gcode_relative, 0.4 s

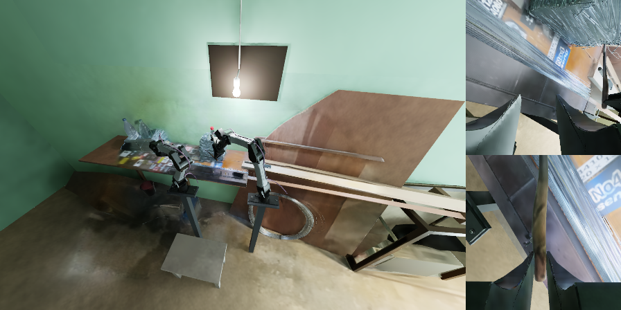R 231 97 182, 8 59 -80, 75 -57 -34, 12. L 187 372 196, 77 -28 -57, 30 -63 72, 38. Camera -632 -168 934, 77 11 -63, 14 -99 0

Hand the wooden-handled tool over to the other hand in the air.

T1 G91 G1 X-1.0 Y1.8 Z0.1 A0.0 B0.1 C-0.2 S0.0
T2 G91 G1 X-3.9 Y-43.6 Z8.1 A-8.0 B1.3 C0.6 S38.3
